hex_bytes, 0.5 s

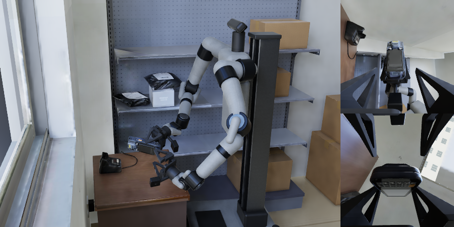R -104 724 1555, -67 28 -69, 8 -89 -44, 69. L -63 751 1496, -69 -38 62, 9 -89 -44, 89. Camera 935, 0 34 94, 100 0 0

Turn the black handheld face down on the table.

8427FC890800800800AF17967CE91C8357F77D1029
